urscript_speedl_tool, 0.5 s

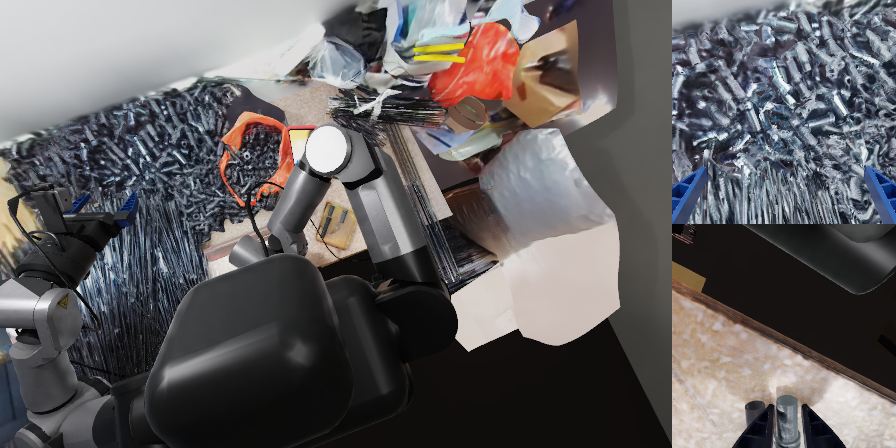R -149 857 17, 0 100 0, -64 0 -77, 17. L -520 643 161, -5 59 81, 100 0 6, 102. Camera 875, -1 99 16, 100 1 0

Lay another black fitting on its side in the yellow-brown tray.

speedl(in_tool([0.000, -0.001, -0.002, 0.01, 0.00, -0.01]), a=5) # right
rq_move(245) # right
speedl(in_tool([0.000, 0.000, 0.000, 0.00, 0.00, 0.00]), a=5) # left
rq_move(0) # left
